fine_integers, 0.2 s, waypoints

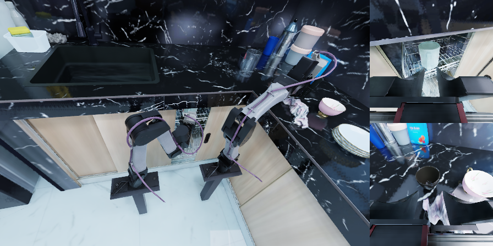R 149 -565 68, 39 -90 -20, -92 -39 -4, 70. L 249 -79 -187, 91 -38 16, -39 -92 -1, 33. Camera -331 150 416, 65 -24 -72, -22 -97 11
14942,-56550,6804,16662,-11392,13980,6988,24885,-7858,-18662,18253,-3794,21527,3330

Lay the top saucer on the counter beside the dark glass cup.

12203,-55165,7346,14893,-13526,14683,2814,24935,-7826,-18666,18267,-3796,21471,3416
